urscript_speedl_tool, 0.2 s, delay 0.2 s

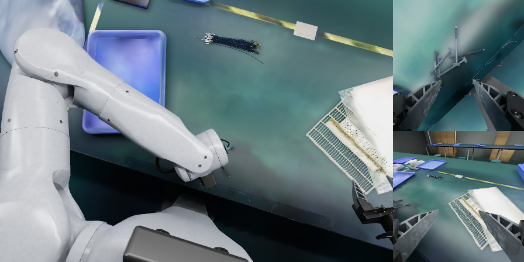R 422 680 -18, -10 58 81, 99 0 12, 82. L 4 796 27, 0 100 -2, 43 -2 -90, 65. Camera 855, 0 99 15, 100 0 0

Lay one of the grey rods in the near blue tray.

speedl(in_tool([0.000, 0.000, 0.000, 0.00, 0.00, 0.00]), a=5) # right
rq_move(2) # right
speedl(in_tool([0.045, -0.010, 0.014, -0.04, 0.02, 1.81]), a=5) # left
rq_move(96) # left
